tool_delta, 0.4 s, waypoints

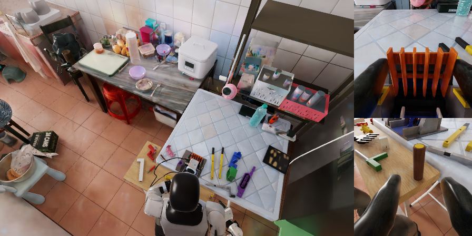R 246 1155 200, -43 26 86, 90 2 44, 44. L 143 1103 463, 46 19 87, 88 3 -47, 73. Camera 1199, 1 82 57, 100 -2 0

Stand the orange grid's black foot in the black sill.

R501499500499501500498 L508500499500497500460
